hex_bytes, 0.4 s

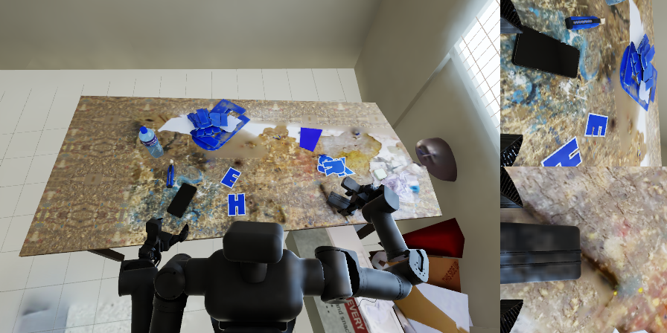R 447 1292 468, -29 94 17, 51 0 86, 98. L -338 1157 339, 20 61 76, 97 -2 -25, 105. Camera 1311, -1 88 47, 100 1 0

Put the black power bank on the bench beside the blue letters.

7FA7F580580B8028031C0800800800800800800000
